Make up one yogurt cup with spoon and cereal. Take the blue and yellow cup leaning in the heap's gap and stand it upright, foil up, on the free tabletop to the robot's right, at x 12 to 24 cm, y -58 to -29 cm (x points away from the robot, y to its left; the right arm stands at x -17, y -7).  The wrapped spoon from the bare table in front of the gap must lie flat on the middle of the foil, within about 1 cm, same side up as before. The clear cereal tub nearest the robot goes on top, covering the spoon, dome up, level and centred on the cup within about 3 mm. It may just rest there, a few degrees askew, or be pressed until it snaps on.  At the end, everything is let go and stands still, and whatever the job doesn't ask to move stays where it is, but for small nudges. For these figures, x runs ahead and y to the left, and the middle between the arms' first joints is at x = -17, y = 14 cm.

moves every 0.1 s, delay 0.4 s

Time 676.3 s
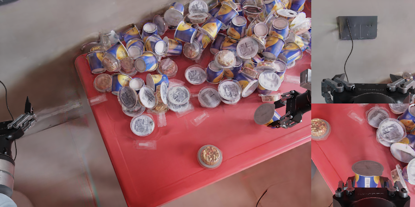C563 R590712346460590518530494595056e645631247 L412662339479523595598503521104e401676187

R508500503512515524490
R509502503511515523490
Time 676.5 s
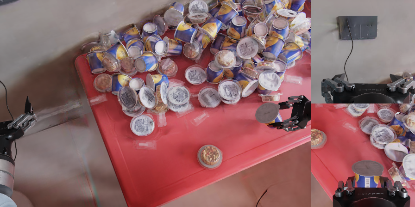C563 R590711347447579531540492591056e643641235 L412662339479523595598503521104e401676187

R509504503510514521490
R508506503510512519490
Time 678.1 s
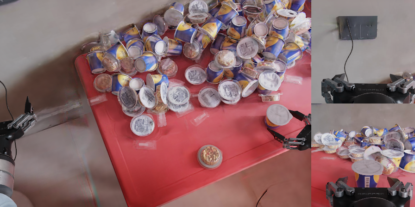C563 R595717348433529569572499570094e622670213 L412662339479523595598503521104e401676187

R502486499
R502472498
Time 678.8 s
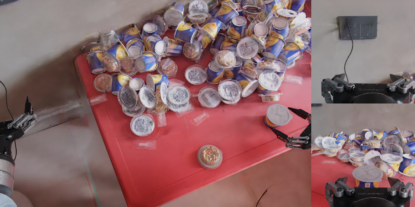C563 R595708347434529569572500569094e623667210 L412662339479523595598503521104e401676187

R437501493488501489475
R433502493486501487475
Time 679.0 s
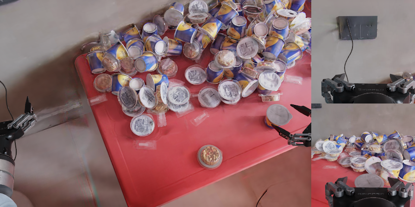C563 R591704347435534569573501568094e624664207 L412662339479523595598503521104e401676187

R432499494484500484482
R433498494482500483495e563426599
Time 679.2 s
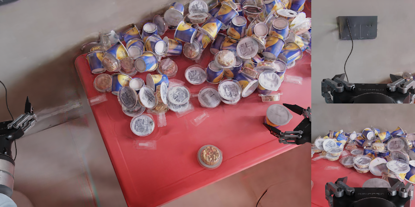C563 R582705347440543568575501566094e624663206 L412662339479523595598503521104e401676187

R442497495484499484500e564384631
R452512488480500481500e537379648
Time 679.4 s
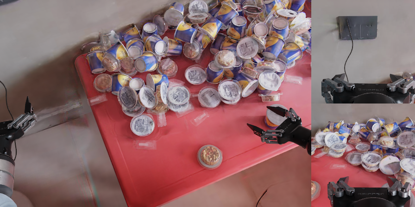C563 R571707346447557563577502564074e627662210 L412662339479523595598503521104e401676187

R463515486482500483500e510401627
R477512488487500485500e493418600
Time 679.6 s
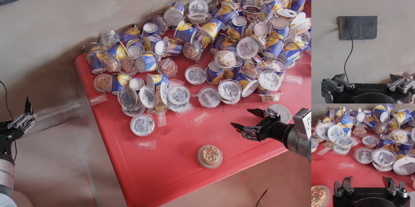C563 R558704347453567558578501563070e635654223 L412662339479523595598503521104e401676187

R492506494494499491500e491453551
R499502498499499497500
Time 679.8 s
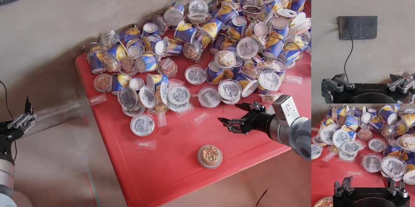C563 R550705347458575551578502562070e643637244 L412662339479523595598503521104e401676187

hold
hold
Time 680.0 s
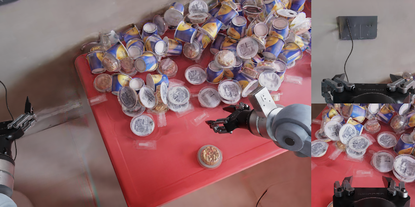C563 R544707344466584542579501561070e644623262 L412662339479523595598503521104e401676187

hold
hold
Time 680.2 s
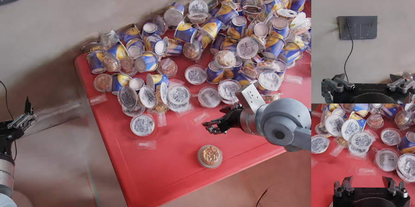C563 R544708344468585541578500562070e643617269 L412662339479523595598503521104e401676187

R498503501
R496506502
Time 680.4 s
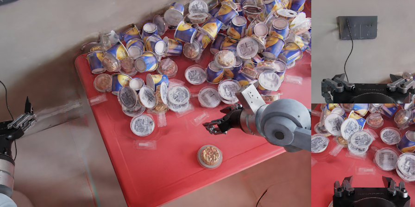C563 R544708344468585541578499562070e643617269 L412662339479523595598503521104e401676187

R495515505
R494521507
R494526509
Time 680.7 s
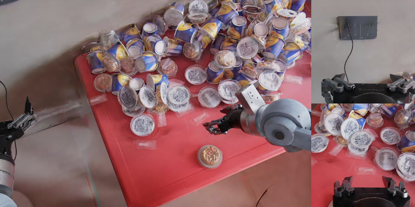C563 R543708344467585542579500562070e642615271 L412662339479523595598503521104e401676187

R493528509
R495524509
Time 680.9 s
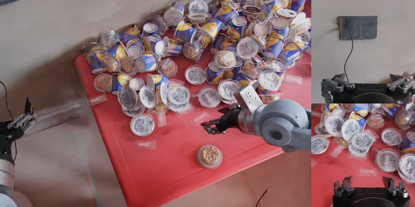C563 R542710345467584542579500562070e640611275 L412662339479523595598503521104e401676187

R496519508
R497511505
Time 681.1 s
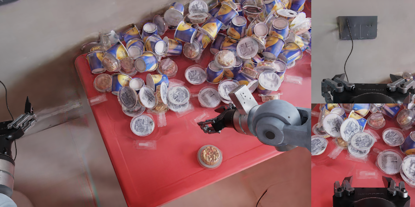C563 R540714347467585542579500562070e636604284 L412662339479523595598503521104e401676187

R498505502
hold
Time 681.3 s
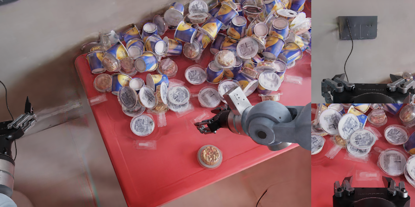C563 R539719349468585542579500562070e631601291 L412662339479523595598503521104e401676187

hold
R500500502500500501470
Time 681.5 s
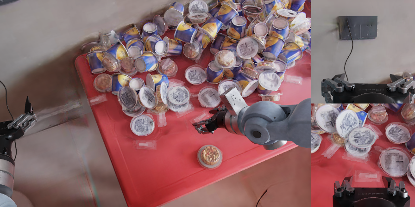C563 R538722350468585541579500562070e629600294 L412662339479523595598503521104e401676187

R500500501500500501470
R500500501500500500479
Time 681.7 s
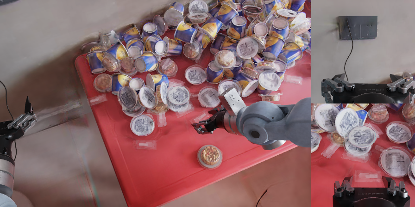C563 R538722350468585541579500562070e628600295 L412662339479523595598503521104e401676187

R500500499500500500491
R500501499500500500491
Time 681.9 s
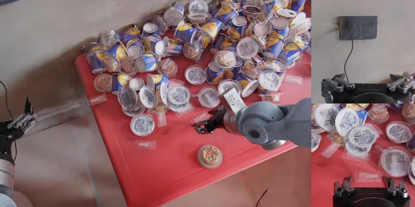C563 R538722350467585541579500562061e628600295 L412662339479523595598503521104e401676187

R501501499500500500490
R501493498
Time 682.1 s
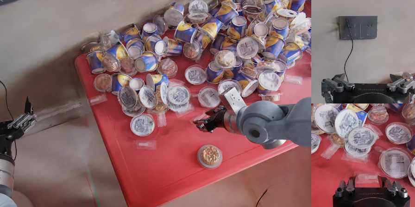C563 R538722351467585542579500562051e628600295 L412662339479523595598503521104e401676187

R502486497
R504469496500501500490
R508457494500502500490
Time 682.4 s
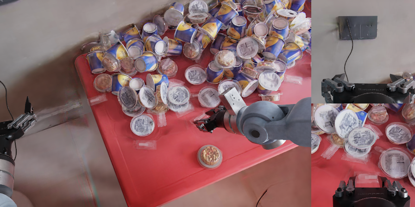C563 R538722351467585542579500562051e629601294 L412662339479523595598503521104e401676187

R517457495501507501490
R526465496501511501490
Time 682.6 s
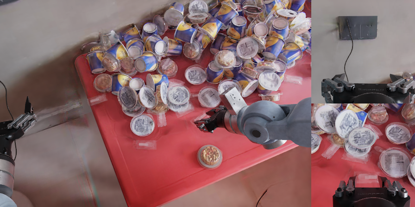C563 R538720350467585541579500562051e631601291 L412662339479523595598503521104e401676187

R537481496500515502490
R546489501501519502490
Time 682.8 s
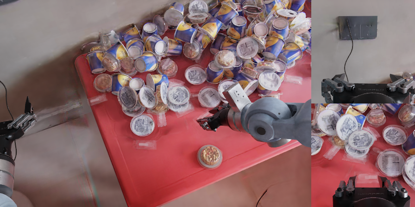C563 R541712349469586541580499561051e636605283 L412662339479523595598503521104e401676187

R556498500500521501490
R558500500501521500490
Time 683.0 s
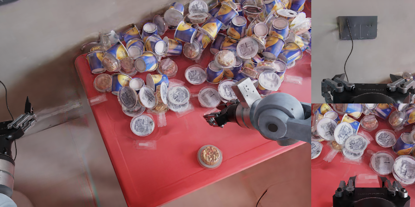C563 R547706347473586544584499554051e642615270 L412662339479523595598503521104e401676187

R559501499500522500490
R557501499500522501490e501502465
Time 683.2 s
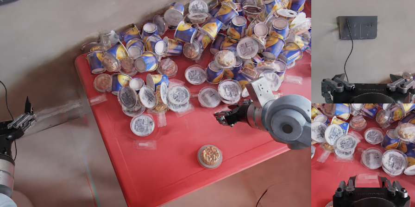C563 R559703348480585548592500538051e645626256 L412662339479523595598503521104e401676187

R552502500500519500490e502491475
R549505499500517499490
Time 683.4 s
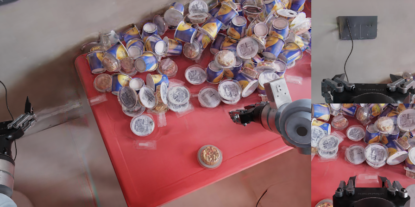C563 R572703347488585551597500523051e646630246 L412662339479523595598503521104e401676187

R535507500500512500490
R523510500500508500490e502487497
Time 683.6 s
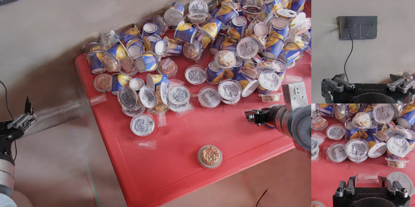C563 R582703347495585553600501508051e646630240 L412662339479523595598503521104e401676187

R512509500500504500490e503481505
R504509498
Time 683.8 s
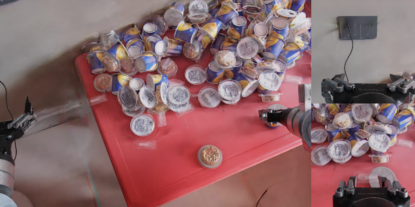C563 R590704347500585553600500499051e646630237 L412662339479523595598503521104e401676187

R501505500
R500502500
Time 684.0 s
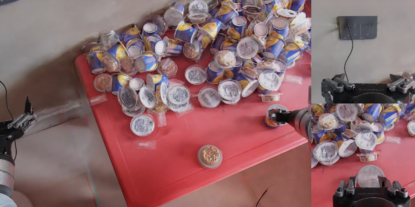C563 R595705347503584553600501493051e646628235 L412662339479523595598503521104e401676187

Re501491505
Re501491505
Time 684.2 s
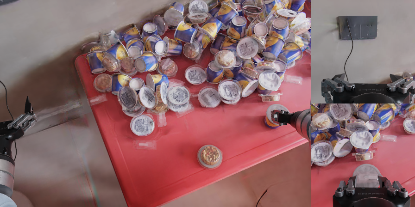C563 R596707347504585553600501492051e646626236 L412662339479523595598503521104e401676187

hold
hold
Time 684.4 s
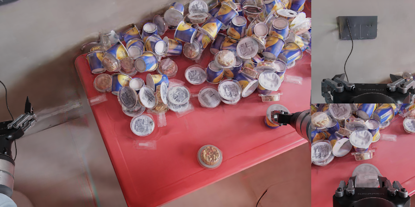C563 R596707347504585553600500492051e647625236 L412662339479523595598503521104e401676187

hold
hold
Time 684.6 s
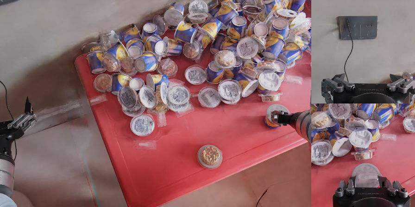C563 R596708347504585553600500492051e647623236 L412662339479523595598503521104e401676187

R500500500500500500516
R500500500500501500516
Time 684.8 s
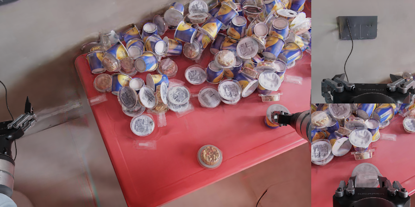C563 R596708346504585553600500492051e647623237 L412662339479523595598503521104e401676187

R500499500500500500512
R500498500e501491503
R499491500e501490502
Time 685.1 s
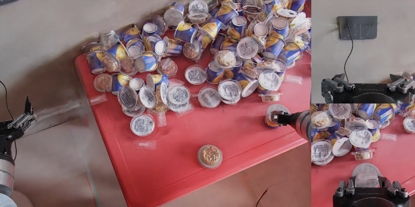C563 R596708346504585553600500492053e647623237 L412662339479523595598503521104e401676187

R498486498
R488486492499499499500
